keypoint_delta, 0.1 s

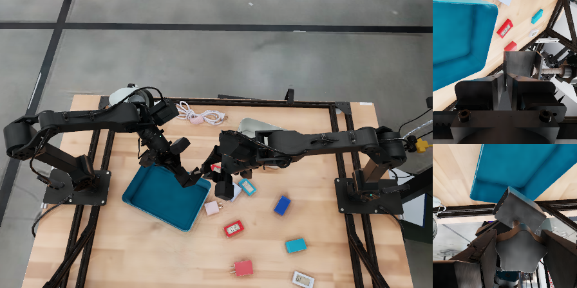R -29 798 292, -72 69 2, -7 -4 -100, 36. L -115 851 306, 54 57 -62, 72 -69 -1, 4. Camera 1039, 0 91 42, 100 0 0

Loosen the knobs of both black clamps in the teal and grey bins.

R500500500499500490500501510 L500500500496503500503497500
